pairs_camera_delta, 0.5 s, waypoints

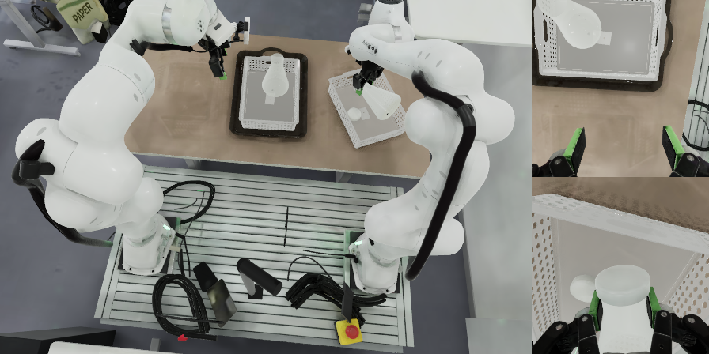R 371 -332 1285, 2 54 84, 81 -50 31, 46. L -132 -346 1071, 18 35 92, 4 93 -36, 82. Camera 1137, 2 -36 -93

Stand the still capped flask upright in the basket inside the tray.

R: position x=+0 y=-21 z=-51 rotation rx=-0.2 ry=-0.1 rz=+0.1 grip=-40 | L: position x=+0 y=+0 z=+0
